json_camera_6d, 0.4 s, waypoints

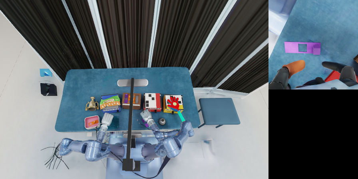R 102 267 1356, 2 46 89, -55 -74 39, 32, tips 3 100 113, -8 128 135, -13 79 74, -29 84 66, -47 88 59. L -224 284 1327, 4 39 92, 33 -87 36, 24, tips -2 102 112, 15 127 134, 23 76 91, 36 81 75, 55 88 71. Camera 1383, -2 -46 -89
{"right": {"position": [0.102, 0.267, 1.356], "rotation": [-0.837, 0.495, -0.232, -0.546, -0.739, 0.393], "gripper": 0.032, "thumb": [0.003, 0.100, 0.113], "index": [-0.008, 0.128, 0.135], "middle": [-0.013, 0.079, 0.074], "ring": [-0.029, 0.084, 0.066], "little": [-0.047, 0.088, 0.059]}, "left": {"position": [-0.224, 0.284, 1.327], "rotation": [-0.942, -0.291, 0.168, 0.333, -0.872, 0.359], "gripper": 0.024, "thumb": [-0.002, 0.102, 0.112], "index": [0.015, 0.127, 0.134], "middle": [0.023, 0.076, 0.091], "ring": [0.036, 0.081, 0.075], "little": [0.055, 0.088, 0.071]}}

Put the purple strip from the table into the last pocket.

{"right": {"position": [0.087, 0.286, 1.390], "rotation": [-0.840, 0.488, -0.239, -0.543, -0.742, 0.393], "gripper": 0.028, "thumb": [0.003, 0.100, 0.112], "index": [-0.008, 0.128, 0.135], "middle": [-0.013, 0.079, 0.074], "ring": [-0.029, 0.084, 0.066], "little": [-0.047, 0.088, 0.059]}, "left": {"position": [-0.223, 0.284, 1.327], "rotation": [-0.942, -0.290, 0.169, 0.333, -0.873, 0.357], "gripper": 0.031, "thumb": [-0.002, 0.103, 0.111], "index": [0.014, 0.126, 0.134], "middle": [0.023, 0.076, 0.091], "ring": [0.036, 0.081, 0.075], "little": [0.055, 0.088, 0.071]}}
